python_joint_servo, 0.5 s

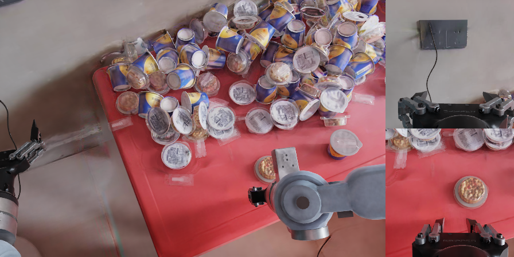R joints -145 -17 85 140 134 1 69, 309 -249 28, 33 -7 -94, -21 -98 0, 42. L joints 57 -43 -19 -131 -57 33 -35, 549 224 243, 96 -11 -24, -12 -99 -3, 104. Camera 102 -2 887, 44 -15 -89, -33 -94 0
right.servo_j([-2.532, -0.300, 1.492, 2.442, 2.333, 0.020, 1.206])
right.gripper.move(0.042)
left.servo_j([0.987, -0.758, -0.336, -2.290, -0.989, 0.573, -0.608])
left.gripper.move(0.104)

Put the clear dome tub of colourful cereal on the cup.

right.servo_j([-2.438, -0.190, 1.538, 2.350, 2.400, -0.207, 1.161])
right.gripper.move(0.072)
